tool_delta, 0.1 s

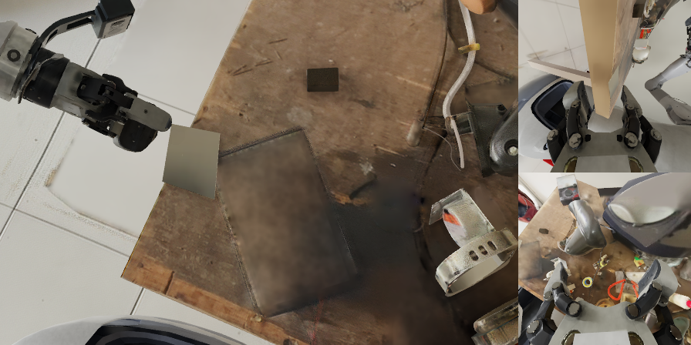R 355 481 137, -7 59 80, 100 1 8, 126. L -157 705 247, 86 42 -29, 40 -91 -13, 59. Camera 705, -6 96 26, 100 7 0

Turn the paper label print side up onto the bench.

L499501503500500500501
